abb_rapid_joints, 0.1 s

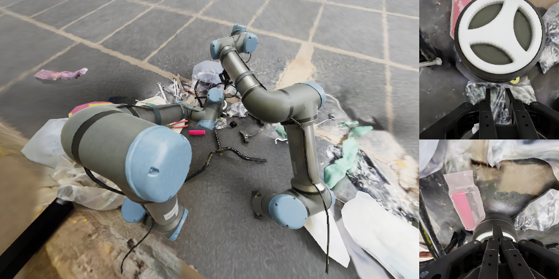R joints -69 -146 -34 -107 106 40, 735 -85 125, -37 16 -92, -37 -93 -1, 1. L joints -111 -115 -109 -28 93 -11, 549 -30 44, 29 -5 -95, -17 -98 0, 25. Camera 67 -8 747, 40 3 -92, 3 -100 -2
T_ROB_R: MoveAbsJ [-69.1,-146.4,-33.8,-107.1,106.2,39.5], vmax, fine, tool0;
T_ROB_R: g_MoveTo 0.6;
T_ROB_L: MoveAbsJ [-111.0,-115.2,-109.4,-28.2,93.2,-11.0], vmax, fine, tool0;
T_ROB_L: g_MoveTo 24.5;

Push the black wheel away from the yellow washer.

T_ROB_R: MoveAbsJ [-69.4,-147.5,-30.7,-109.3,106.2,39.3], vmax, fine, tool0;
T_ROB_R: g_MoveTo 0.0;
T_ROB_L: MoveAbsJ [-110.9,-117.2,-108.7,-26.9,93.2,-11.6], vmax, fine, tool0;
T_ROB_L: g_MoveTo 23.9;
